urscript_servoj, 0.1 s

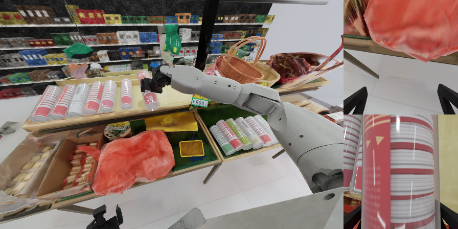R joints -77 -45 70 98 -132 -21 -58, 745 -112 542, 71 23 -66, -4 -93 -36, 75. L joints -37 9 5 -121 3 33 0, 376 294 130, 78 6 -62, -2 -99 -12, 89. Torso joints -275. Base. Head -28 42. Camera 177 27 858, 65 -35 -67, -47 -88 0
servoj([-1.3375, -0.7845, 1.2253, 1.7040, -2.3034, -0.3604, -1.0185]) # right
rq_move(42) # right
servoj([-0.6467, 0.1550, 0.0826, -2.1186, 0.0476, 0.5814, -0.0016]) # left
rq_move(2) # left
set_torso([-0.275])
set_base([0.000, 0.000, 0.0000])
set_head([-0.4895, 0.7371])

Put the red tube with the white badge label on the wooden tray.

servoj([-1.3473, -0.7425, 1.2273, 1.6324, -2.3000, -0.3720, -1.0043]) # right
rq_move(72) # right
set_base([0.000, 0.000, 0.0002])
set_head([-0.4881, 0.7374])
